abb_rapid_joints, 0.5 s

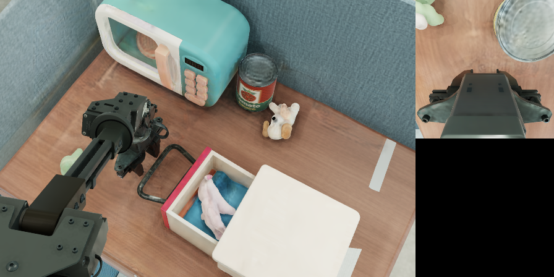R joints 24 17 19 5 53 -68, 293 135 39, -1 0 -100, 100 0 -1, 32. Camera 88 -125 765, 36 25 -90, 57 -82 0
MoveAbsJ [23.9,17.2,19.2,4.9,53.0,-68.2], vmax, fine, tool0;
g_MoveTo 31.9;

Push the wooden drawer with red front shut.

MoveAbsJ [20.0,16.0,21.1,5.3,53.2,-72.7], vmax, fine, tool0;
g_MoveTo 30.9;
